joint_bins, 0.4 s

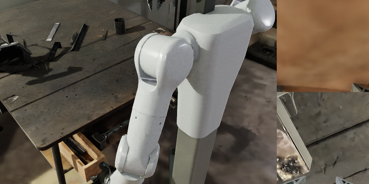R joints 52 -59 -56 -89 24 -31 65, 471 -213 588, 16 -7 -98, 42 91 1, 23. L joints -78 62 133 -48 -45 -31 9, 267 289 16, 80 1 -60, 1 -100 0, 53. Camera -446 660 1107, 60 -51 -62, -65 -76 0

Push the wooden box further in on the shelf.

128 128 128 128 128 128 128 70 127 125 127 120 128 135 131 170
